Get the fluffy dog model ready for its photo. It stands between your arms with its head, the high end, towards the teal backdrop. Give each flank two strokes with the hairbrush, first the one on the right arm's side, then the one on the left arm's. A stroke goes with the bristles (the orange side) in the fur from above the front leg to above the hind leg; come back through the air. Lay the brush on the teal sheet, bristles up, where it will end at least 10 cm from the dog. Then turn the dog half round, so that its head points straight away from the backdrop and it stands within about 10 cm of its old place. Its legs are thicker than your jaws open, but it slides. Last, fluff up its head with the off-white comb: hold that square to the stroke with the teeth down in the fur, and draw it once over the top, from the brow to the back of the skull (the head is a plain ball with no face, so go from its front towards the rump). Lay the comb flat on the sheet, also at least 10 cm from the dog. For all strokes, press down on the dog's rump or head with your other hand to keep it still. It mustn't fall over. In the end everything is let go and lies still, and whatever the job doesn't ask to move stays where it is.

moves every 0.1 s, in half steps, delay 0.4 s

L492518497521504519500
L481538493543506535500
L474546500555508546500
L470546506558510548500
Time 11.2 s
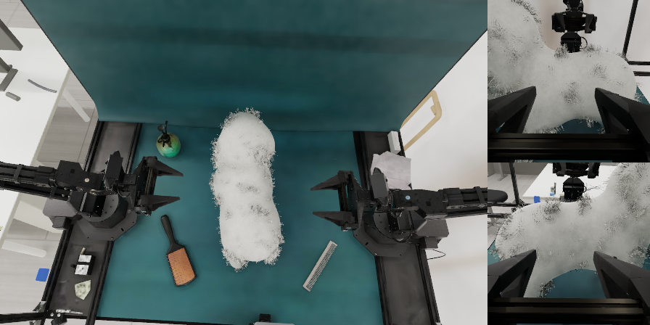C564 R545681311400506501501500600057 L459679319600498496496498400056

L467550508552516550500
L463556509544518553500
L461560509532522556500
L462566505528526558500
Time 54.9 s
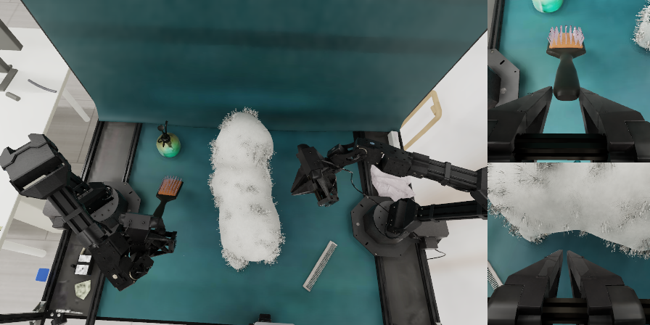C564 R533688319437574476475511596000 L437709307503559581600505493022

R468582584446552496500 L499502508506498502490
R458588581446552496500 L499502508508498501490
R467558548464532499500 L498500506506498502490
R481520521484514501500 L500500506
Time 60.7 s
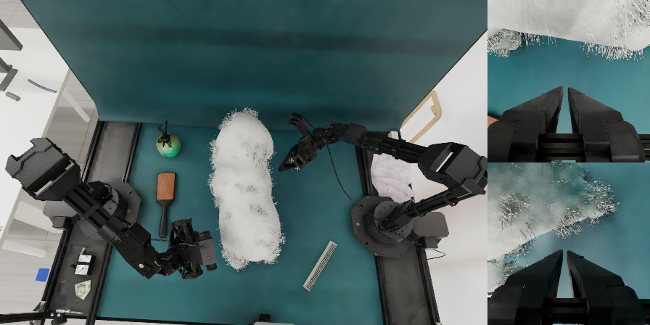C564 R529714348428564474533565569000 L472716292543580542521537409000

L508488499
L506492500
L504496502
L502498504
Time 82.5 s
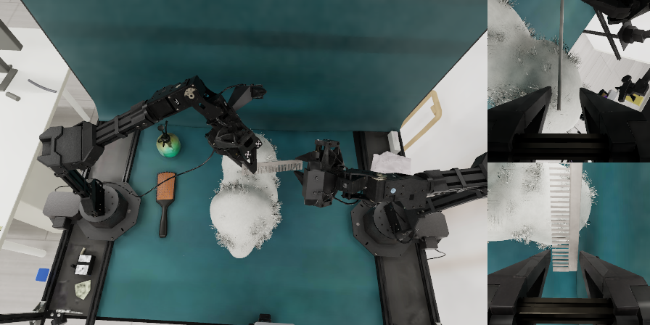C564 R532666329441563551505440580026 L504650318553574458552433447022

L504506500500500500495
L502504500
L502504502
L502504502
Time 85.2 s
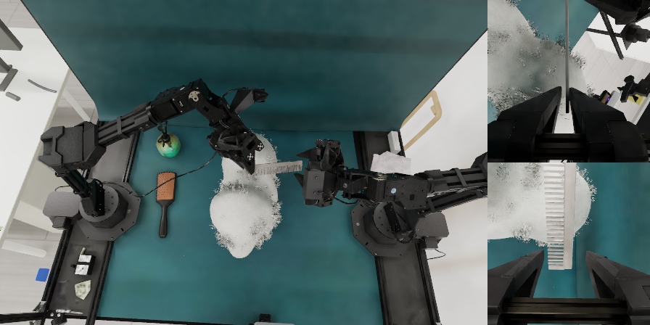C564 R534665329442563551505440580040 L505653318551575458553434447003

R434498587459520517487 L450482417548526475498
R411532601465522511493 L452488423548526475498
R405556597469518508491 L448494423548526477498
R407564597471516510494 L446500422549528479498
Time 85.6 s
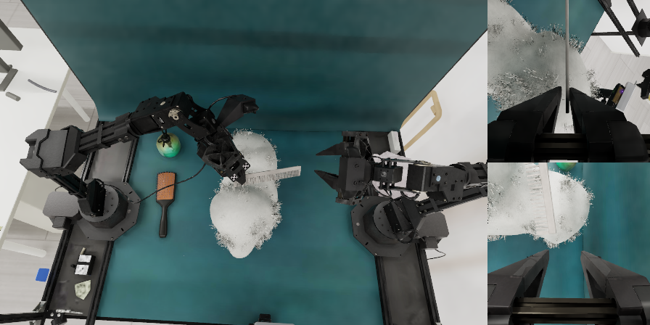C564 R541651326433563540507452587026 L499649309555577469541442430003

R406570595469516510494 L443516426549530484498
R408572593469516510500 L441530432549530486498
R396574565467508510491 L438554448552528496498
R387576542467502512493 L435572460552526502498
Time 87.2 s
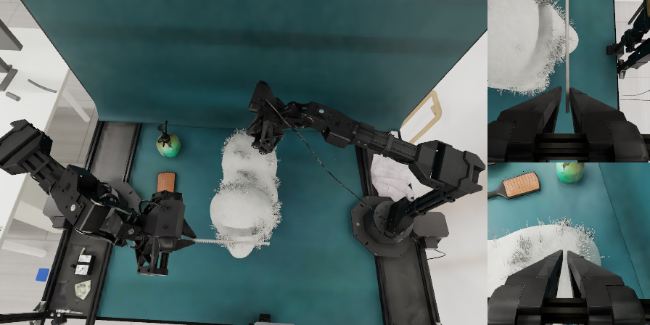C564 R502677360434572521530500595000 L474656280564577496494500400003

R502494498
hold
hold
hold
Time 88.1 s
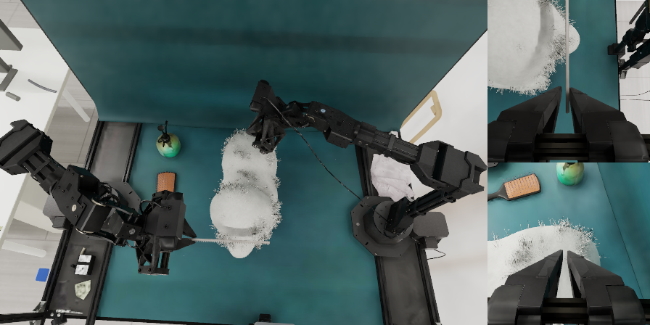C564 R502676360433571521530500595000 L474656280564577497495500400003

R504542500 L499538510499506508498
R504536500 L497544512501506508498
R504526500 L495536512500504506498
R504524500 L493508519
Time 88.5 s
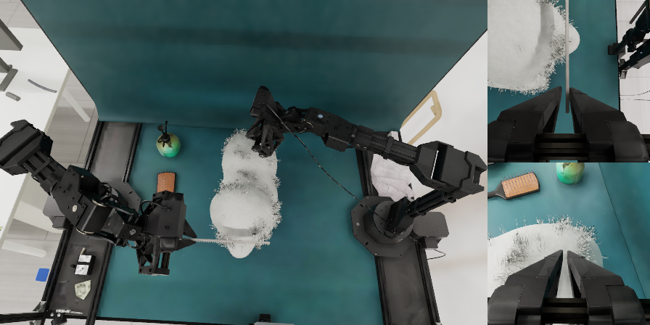C564 R502682360432570522530500595000 L474656280564577496495500400003

R504524498 L496488532500502506498
R506522500 L497480548501498508498
R504524500 L502472556500496506498
R504524498 L502474560500496506498
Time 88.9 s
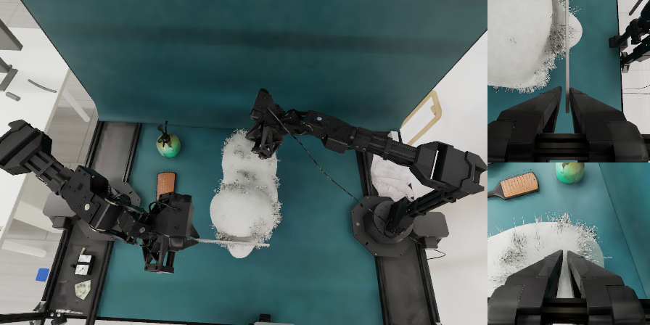C564 R502684360431569522530500595000 L475662281561579494492499400003

R504520498 L505476566500494506498
R504518498 L505482574501492508498
R502518498 L506486580501490508498
R502516498 L506498580503488510498
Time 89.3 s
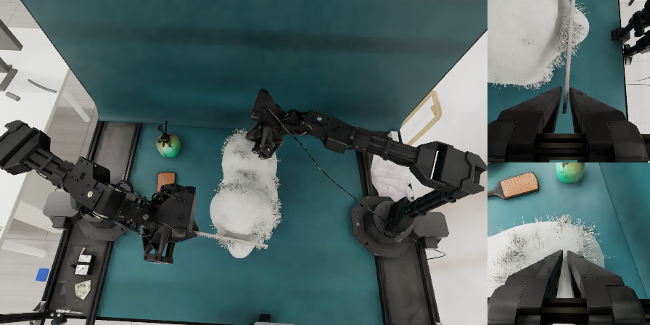C564 R502684360431569522530500595000 L474660285557582493488499401003

R502516498 L503510576503490512498
R502516498 L503520566503494512498
R502514498 L503522564501494510498
R502514498 L502524556501498512498
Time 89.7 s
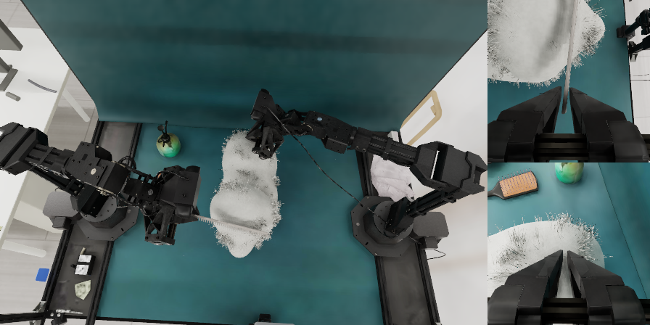C564 R502684361431569522531500595000 L475657294554584492488498401003

R502516498 L499524546501502512498
R502516496 L499526542501502510498
R502514498 L499526540499502510498
R500514496 L499526540499502510498
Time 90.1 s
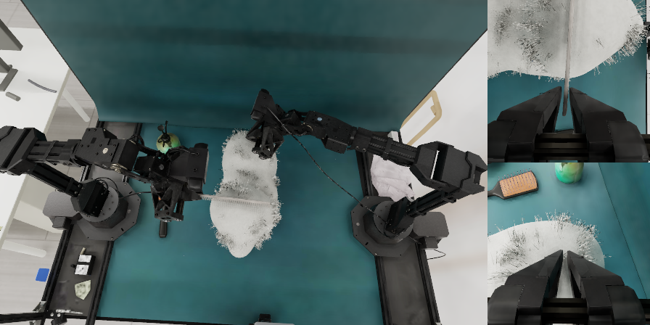C564 R502684361431569522531500595000 L476658306550586495493499400003

R500516496 L499526540499502510498
R502514498 L499514540499502510498
R502514498 L499500538499502508498
R500516496 L493454511502518500498
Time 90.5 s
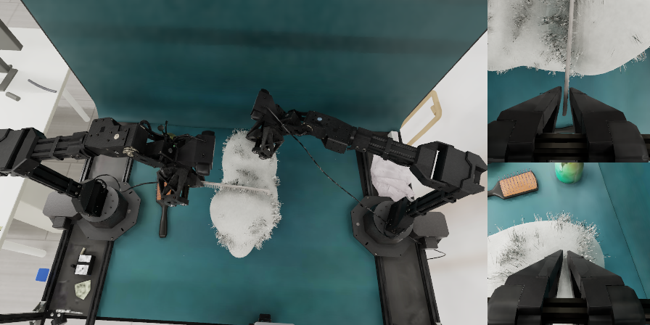C564 R502684361431569522531500595000 L476661314546589496493500400003

R502516498 L489412483505534488498
R492484501 L480406447511560481498
R486454505 L471420426517578481498
R494432504500500498514 L464450412523586486498
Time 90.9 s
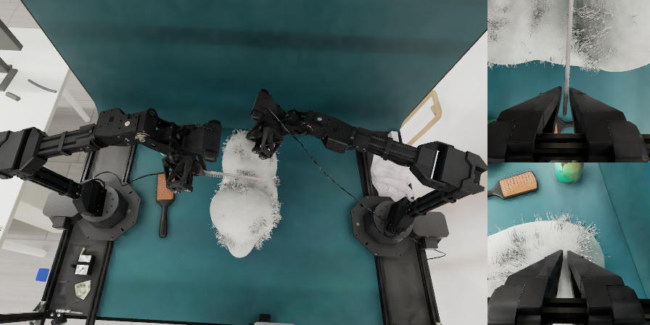C564 R502684361431569522531500595000 L476663322541591496492500400003

R506412504502500504511 L460470413526588492498
R530422500502500506522 L464504418528588502498
R550430498503502508515 L467526424531586510498
R560432498503502510524 L471552430533584516498
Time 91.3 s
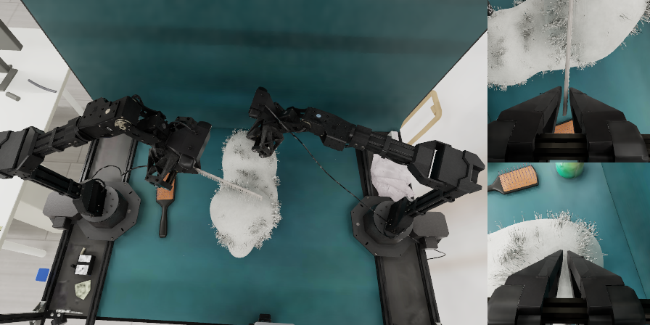C564 R503682361434573521530500595002 L473651316545588489458510410003

R562446494503500508517 L473572434534582522498
R564452493502500506524 L470588440534580530498
R564454491502500506516 L468598444536578534498
R540466495500502506509 L464602446537578536498
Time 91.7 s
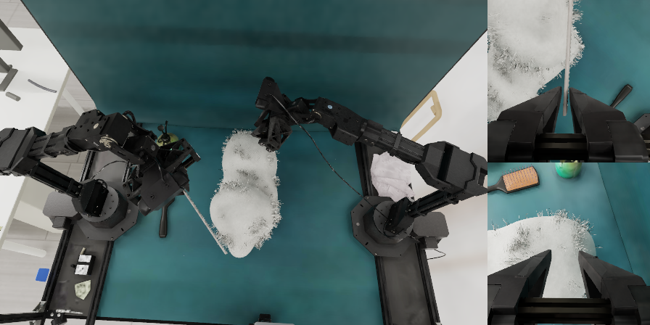C564 R508674360435573520530500595028 L468652304537592484418523448003

R518476499 L462606451537578537498
R502484498 L459606457537578537498
R500484500 L457604461537578539498
R500482500 L453602465537576539498
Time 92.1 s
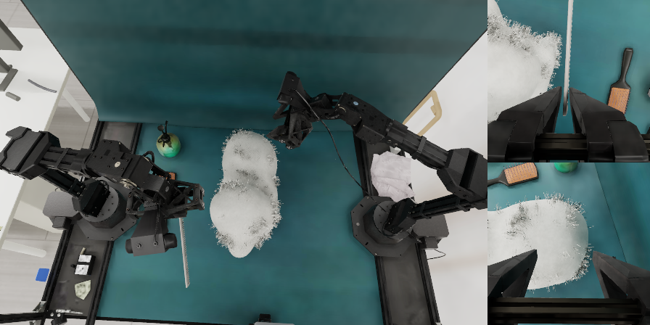C564 R519668359434572521530500595055 L464666294515599493401515498003

R500482500 L452600469539576539498
R498486500 L450596473539578539498
R498490502 L450594477537578541498
R498490502 L451590481537576541498
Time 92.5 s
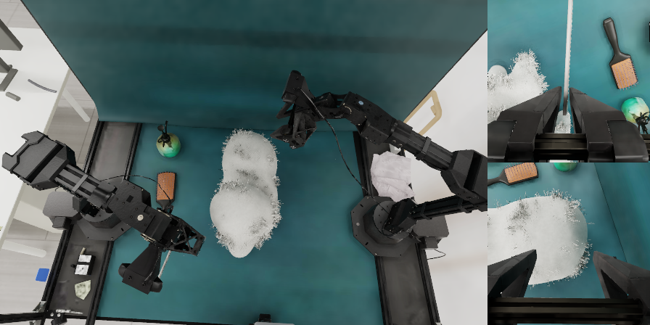C564 R520668359434572520530501595056 L459684287495599514411489544003

R498492502 L453588483537576539498
R498494500 L455584483537578539498
R498494500 L457582485537578539498
L459582485535578540498
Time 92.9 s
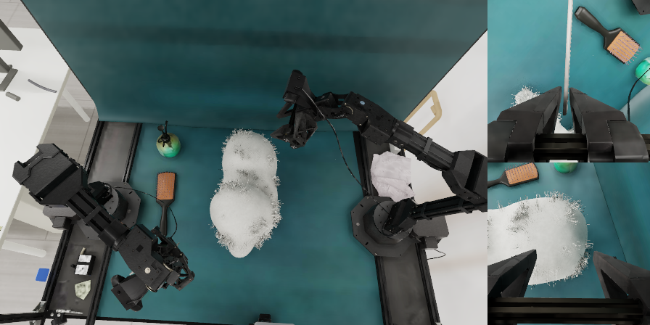C564 R520667359433572521530501595056 L453701283486590541446458573003

L463580483533580540498
L464580478531582538498
L466582474529582538498
L468584466527582538498
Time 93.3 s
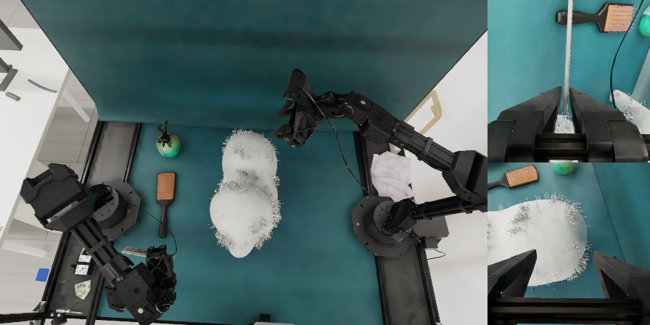C564 R520666359433571521530501595056 L447717279493576565494435576003

L471588460523582538498
L476556476516554525498
L484522495509526511498
L490500507506508506498
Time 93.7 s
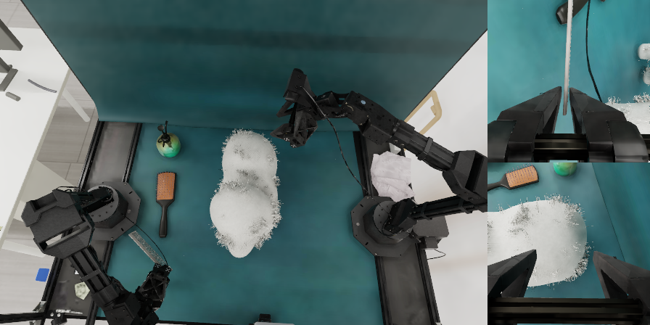C564 R520666359432571521530501595056 L442732274513564575543428554003

L493496511506502506498
L493496511506502504498
L493494511
L493496509
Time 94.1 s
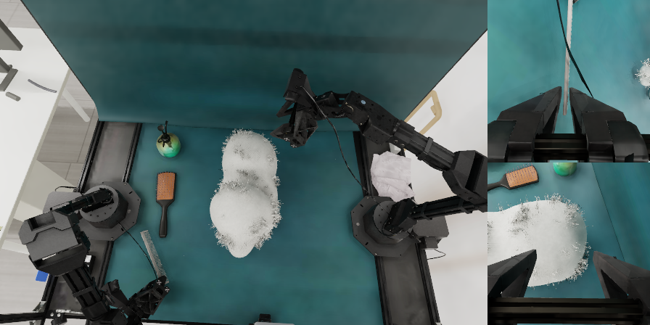C564 R520666359433571521530501595056 L440742268527562573565432534003

L496496504
L498496500
L498496500
hold
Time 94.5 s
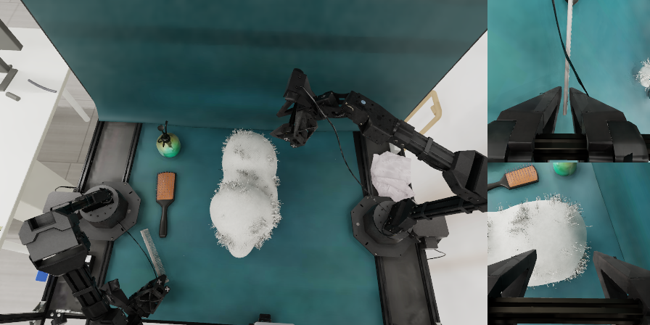C564 R520666359433571521530500595056 L439742269527561575566432532003

hold
L500496498
L498498498
hold
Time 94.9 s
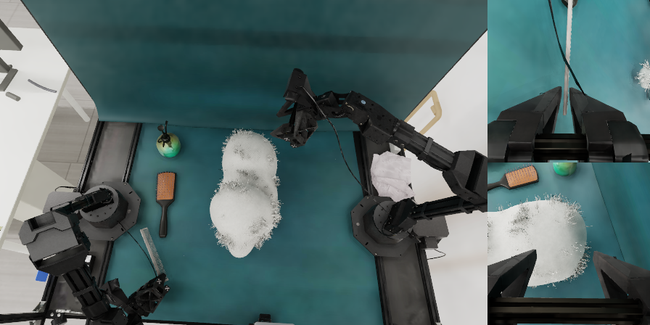C564 R520666359433571521530500595056 L439742270527560575566432531003

hold
hold
hold
hold
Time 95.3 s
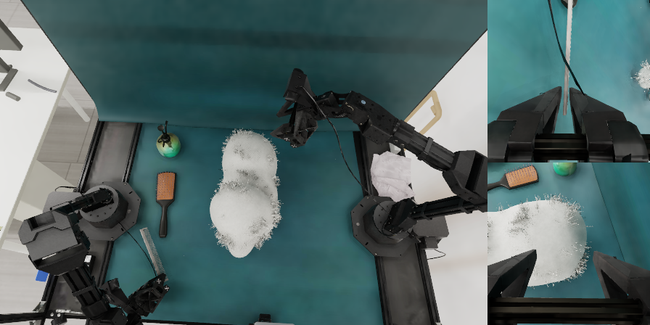C564 R520666359433571521530500595056 L439741270527560575566432531003

L502510502494500500498
L500520502488500501498
L500526504484500499498
L502528504484500497498
L502526504490500497498
L504522504
L504516504
L502514504
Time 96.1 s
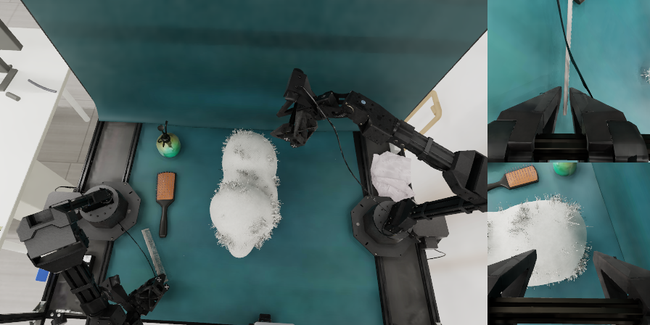C564 R520666359433571521530501595056 L438745270528565570567434534003

L502510502502498500514
L500508502502498500510
L498498494502496500514
L495492488502496500507
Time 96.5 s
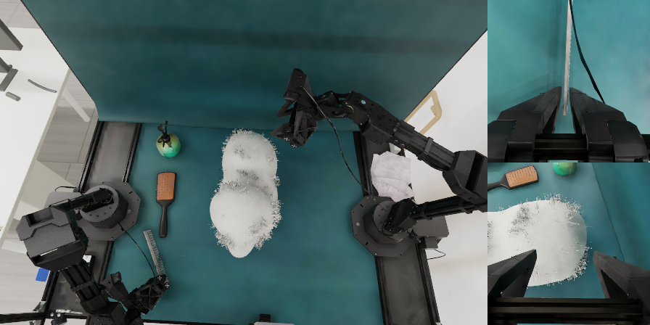C564 R520666359433571521530501595056 L438747269529568567567435537003

L492480472502498500513
L489470461500500500509
L488450467500500500514
L486434479498500500510
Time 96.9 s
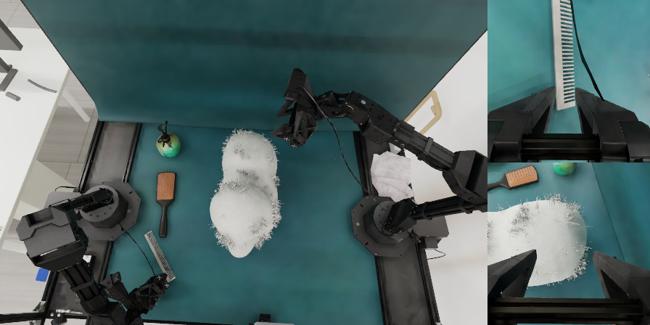C564 R520666359433571521530501595056 L438747270528568568566435537017

L489422485498500498515
L489420487498500498511
L487420487498500498515
L487418487496500498510
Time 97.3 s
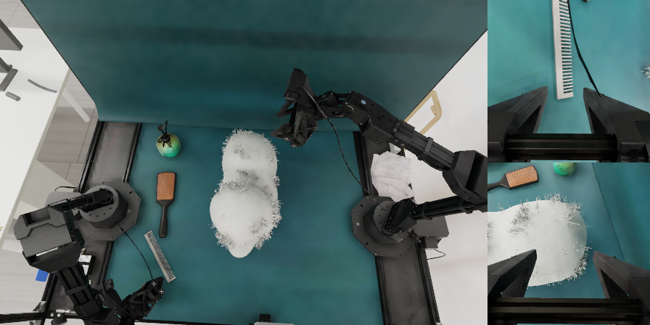C564 R520666359433571521530501595056 L436740266528567569567435536034

L493448488496500498505
L499474490
L501494492
L503496490
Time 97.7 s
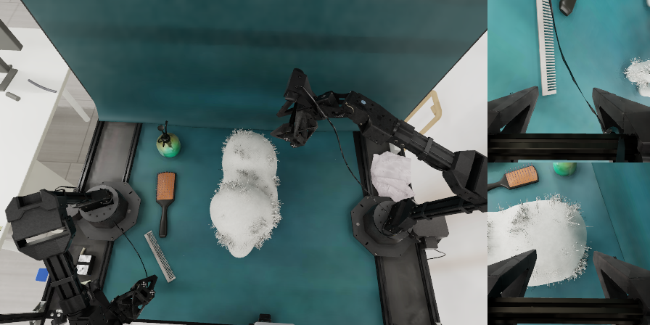C564 R520666359433571521530501595056 L433727265528566569567435536054

L503496490
L503496492
L504498494
L502500496
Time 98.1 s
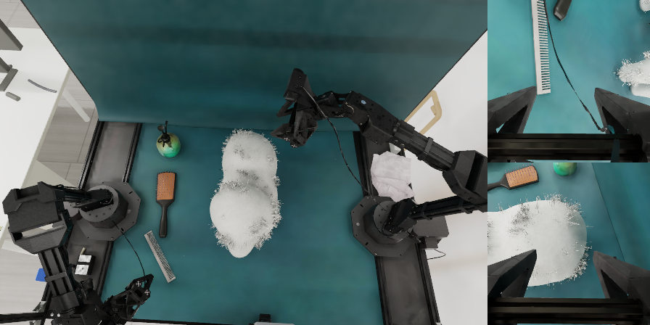C564 R520666359433571521530501595056 L432722265528567569566434536056

hold
hold
hold
hold
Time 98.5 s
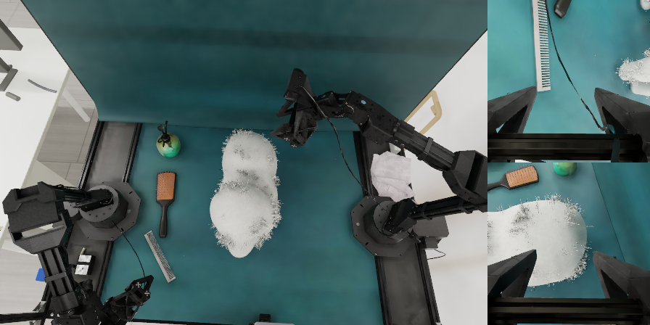C564 R520666359433571521530501595056 L432722264528567568566435537056

hold
hold
hold
hold
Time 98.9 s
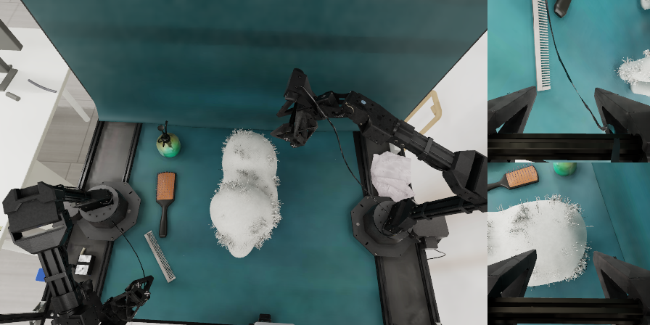C564 R520666359433571521530501595056 L432722264528567568566435537056

hold
hold
hold
hold
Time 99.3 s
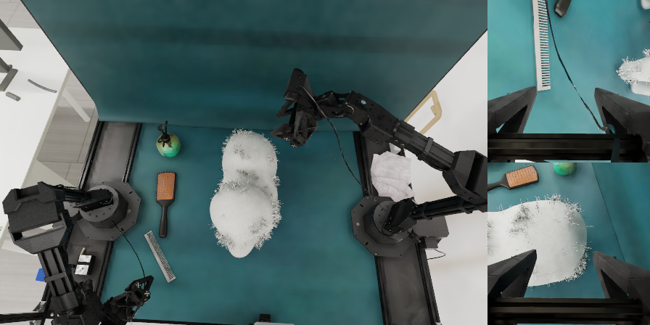C564 R520666359433571521530501595056 L432722264528567568566435537056

hold
hold
hold
hold
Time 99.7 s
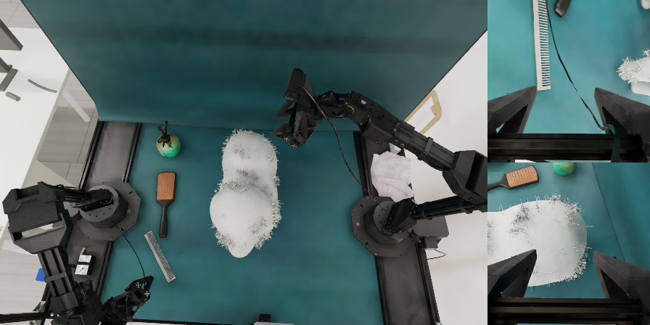C564 R520666359433571521530501595056 L432722264528568568566435537056

done
